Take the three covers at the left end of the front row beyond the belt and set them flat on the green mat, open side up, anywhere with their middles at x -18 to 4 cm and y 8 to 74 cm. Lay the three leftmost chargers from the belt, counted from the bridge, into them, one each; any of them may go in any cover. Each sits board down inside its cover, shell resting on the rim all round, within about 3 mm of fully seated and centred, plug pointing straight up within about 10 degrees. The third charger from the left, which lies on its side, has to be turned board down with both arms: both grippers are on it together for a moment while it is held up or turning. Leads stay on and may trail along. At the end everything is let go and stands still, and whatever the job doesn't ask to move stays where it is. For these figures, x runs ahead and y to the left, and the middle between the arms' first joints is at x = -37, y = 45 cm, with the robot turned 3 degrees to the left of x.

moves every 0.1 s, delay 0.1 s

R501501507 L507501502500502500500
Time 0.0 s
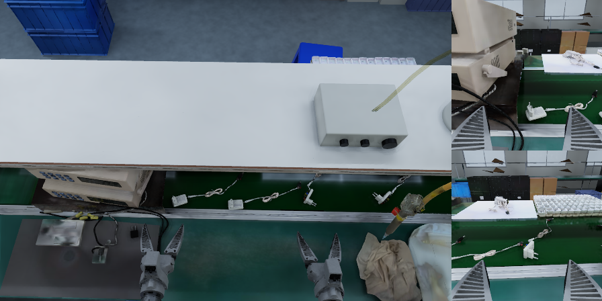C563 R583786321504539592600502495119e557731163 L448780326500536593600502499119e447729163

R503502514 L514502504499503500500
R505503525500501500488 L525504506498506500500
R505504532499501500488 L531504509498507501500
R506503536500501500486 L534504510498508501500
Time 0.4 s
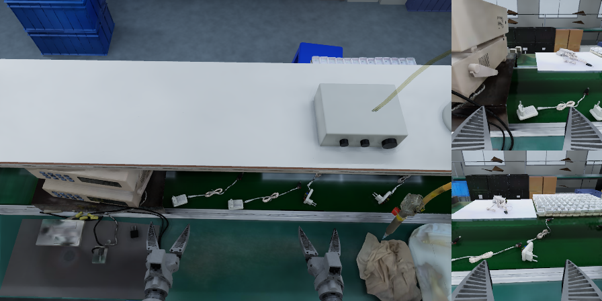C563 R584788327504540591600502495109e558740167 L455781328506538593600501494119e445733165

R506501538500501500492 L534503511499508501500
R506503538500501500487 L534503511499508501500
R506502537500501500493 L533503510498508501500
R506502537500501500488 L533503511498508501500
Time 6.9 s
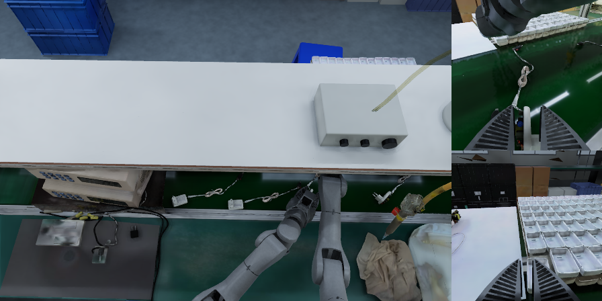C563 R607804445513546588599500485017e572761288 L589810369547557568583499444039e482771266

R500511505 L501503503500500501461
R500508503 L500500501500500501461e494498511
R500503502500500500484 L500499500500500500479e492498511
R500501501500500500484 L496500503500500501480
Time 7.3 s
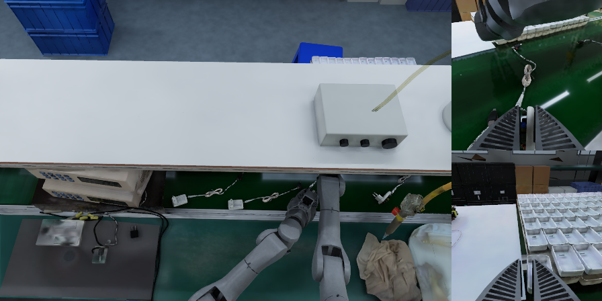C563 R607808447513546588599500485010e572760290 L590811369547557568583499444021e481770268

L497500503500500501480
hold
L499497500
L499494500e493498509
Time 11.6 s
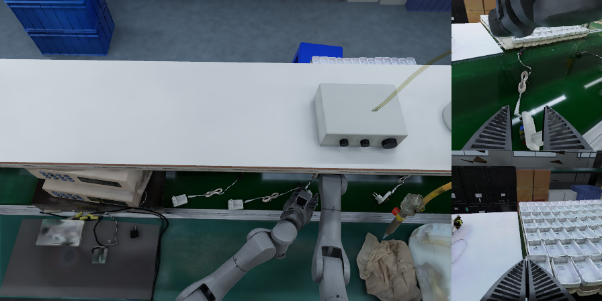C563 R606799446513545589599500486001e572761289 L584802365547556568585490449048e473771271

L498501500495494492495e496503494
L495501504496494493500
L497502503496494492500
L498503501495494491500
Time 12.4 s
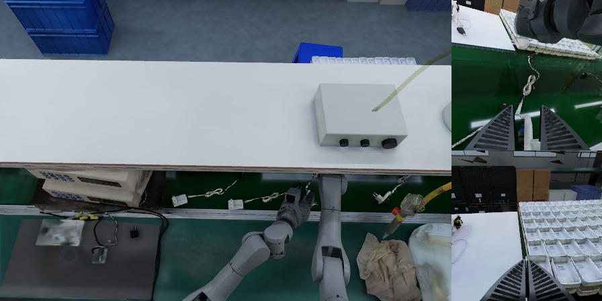C563 R606799446513545589599500486001e572761289 L582803367549553569587467464038e472774264

L503516501e493499508
L502514505
L502509504
L504507503
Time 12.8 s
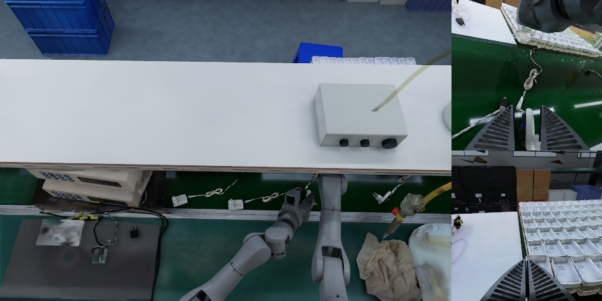C563 R606799446513545589599500486001e572761289 L583808368549554569587465465038e471774266

L504506503
L504505503
L503504503e497497508
L502503502e495497509
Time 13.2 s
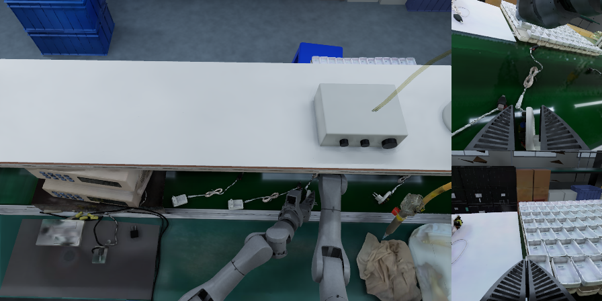C563 R606799446513545589599500486001e572761289 L585810368549554569587465465038e472773267

L499504504
L501505503
L502504502
L502501501500500499461
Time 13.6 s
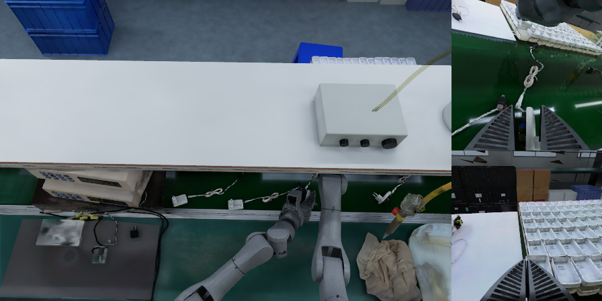C563 R606799446513545589599500486001e572761289 L585812369549554569587466465038e471773269

L501499500500500499461
L500501500500500500481e496498505
L500501500500500500481e496498506
L498501502501500501481
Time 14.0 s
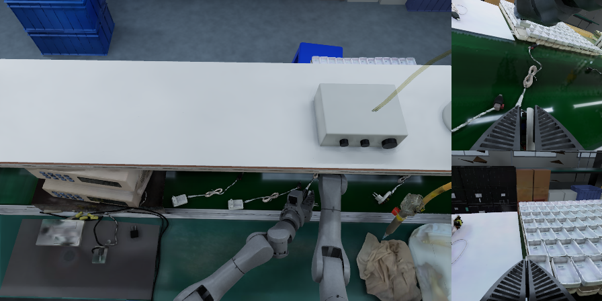C563 R606799446513545589599500486001e572761289 L586812369549553569587465465019e471772270

hold
hold
hold
hold
hold
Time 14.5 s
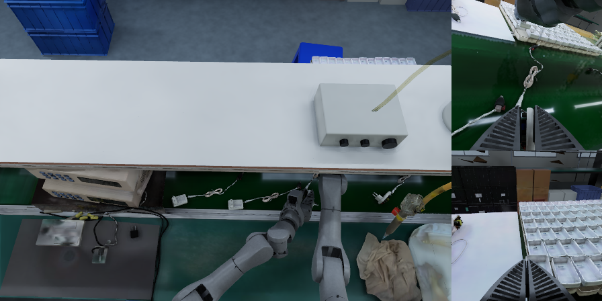C563 R606799446513545589599500486001e572761289 L586812369549553569587466465019e470772271

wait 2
R500499493 L500500500
R500498486 L500498500
R501501473 L499496500
R502502465 L499493499
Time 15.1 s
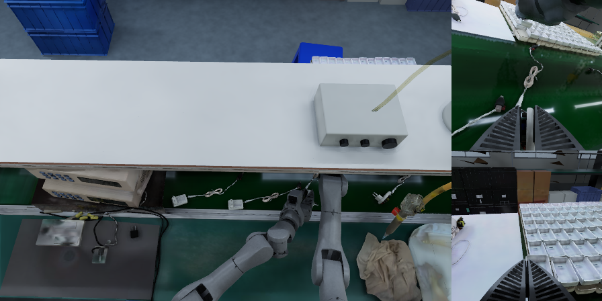C563 R605797443513544589599500486001e572763285 L586812369549553569587466465019e470772271

R501504462 L500491499
R501505461 L500490500
R501506461 L499489499
R500506461 L499488499
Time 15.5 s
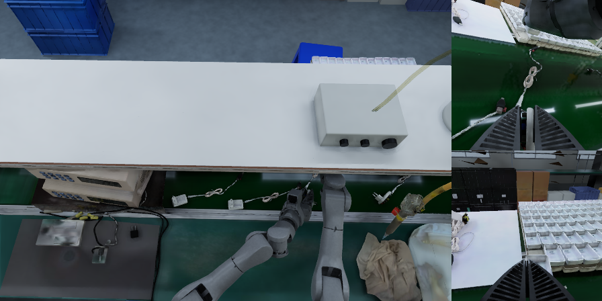C563 R605796429513544589599500486001e572771274 L585809369548554569587466465019e470772271

R500506462 L499487498
R500506462 L498486498
R500507461 L497487497
R500507461 L496487496
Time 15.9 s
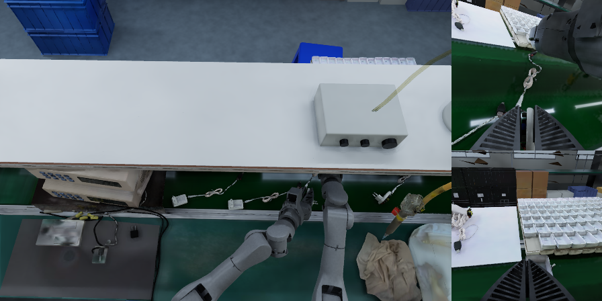C563 R605796415513544589599499486001e571776262 L584805369548554569587466465019e469772270

R499506462 L493489494498500495490
R497506462 L492490493496500491490
R495506462 L491493491496501490490
R494506462 L491494489496501489490
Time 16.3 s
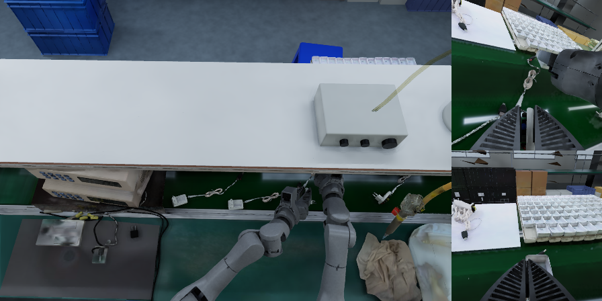C563 R604796401513544589599499486001e570779249 L581801367552552567585458467019e466774267

R494505462 L489494489495501489490
R494505462499502500500 L488494489495501489490
R494506462 L488494489496501489490
R492506463499502501500 L489495488496501489490e489506476
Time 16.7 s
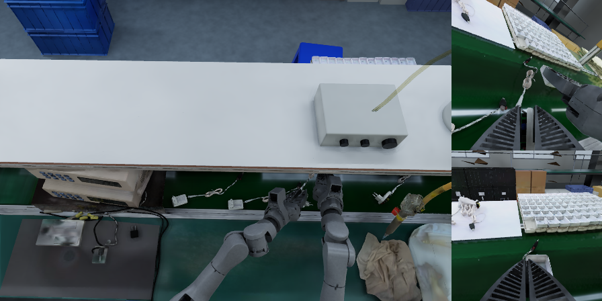C563 R601796388514544589599500485001e567780236 L576798364561548563577444469019e459777261

R493505463499503500500 L489494489495500489490e491505477
R491503464499503500500 L491494487495501489490
R491502464 L489494488496501490490
R492502464500503500500 L488495489496501490490
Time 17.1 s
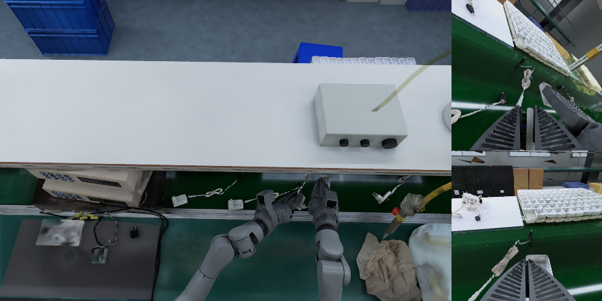C563 R596797374515545588598500483001e562778222 L571796360568542560567431473019e454779253

R492503464499503500500 L489494488496501489490
R491503464499503500500 L489494489495501489490
R491501465 L489494489495501489490
R491502464500503500500 L489493489496501490490
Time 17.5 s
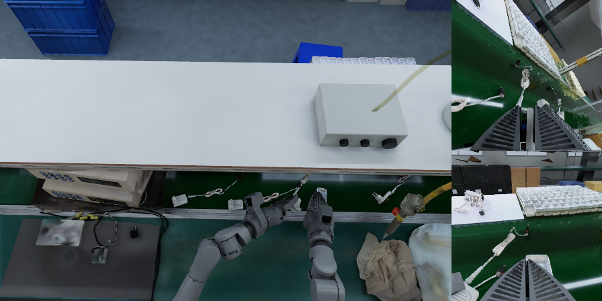C563 R591797361518545587598501480001e557773207 L566794357574536557555420478019e449779246

R492502464499503500500 L489494488496501490490
R492503464499503500500 L489494488496501489490
R492503465 L488494488496501489490
R492506465499503499500 L488495488495501490490
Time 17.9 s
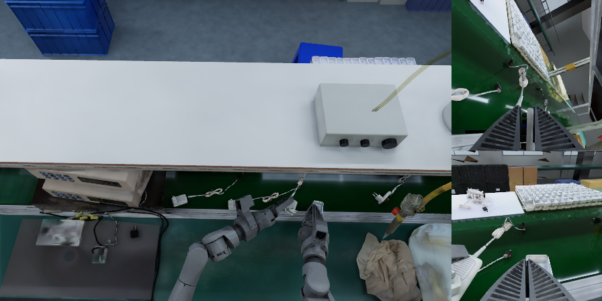C563 R586797348520545587597501477001e554764192 L561792353579528554543411483019e445779240

R492509466 L489495488495501490490e497499483
R492511467e506469465 L489494489496501489490e497499483
R493516469e508470469 L495496492497501493490
R493520473 L499500496
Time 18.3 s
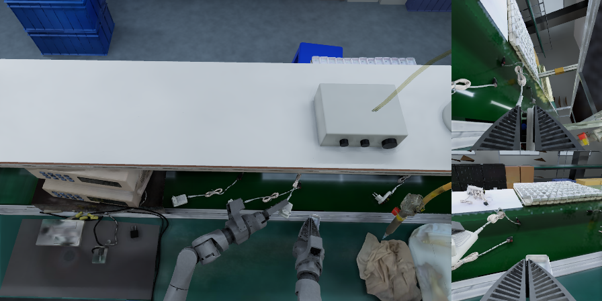C563 R582800336523546586597501474001e553753178 L557790350583520552530405488019e442779235

R495515482 L501499498
R497512486
R498511488
R498512489
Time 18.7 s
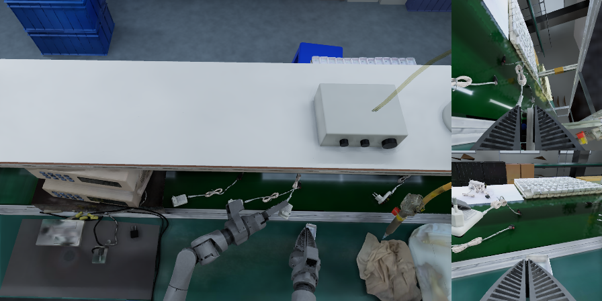C563 R579806329522546586597501475001e555747172 L557790349583520552529405489019e442779234

R498509491
R499506494
R500505496
R501505498
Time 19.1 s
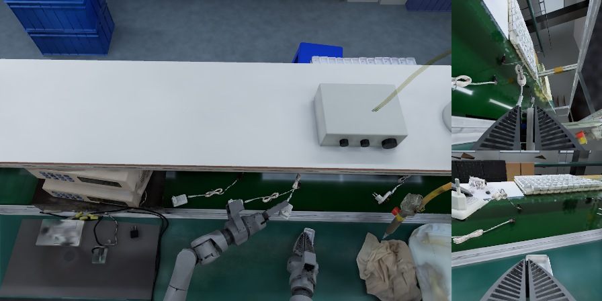C563 R578810326522546586597501475001e555745170 L557790349583520551529405489019e442779234

R501505498
R501504499
R502504499
R502504500
